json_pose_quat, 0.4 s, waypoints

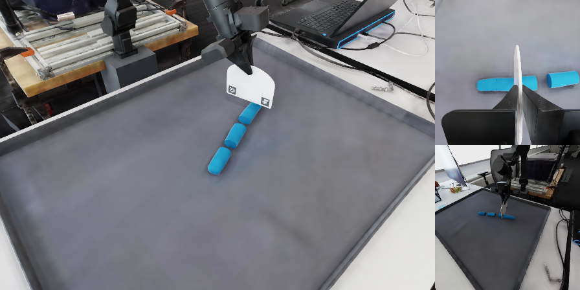R 461 76 118, 52 15 -84, 29 -96 0, 1. Camera 842 -363 466, -52 47 -71, 66 75 1
{"arm": {"position": [0.461, 0.076, 0.118], "rotation": [0.041, -0.950, -0.139, -0.277], "gripper": 0.001}}

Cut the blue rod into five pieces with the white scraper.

{"arm": {"position": [0.459, 0.077, 0.092], "gripper": 0.000}}
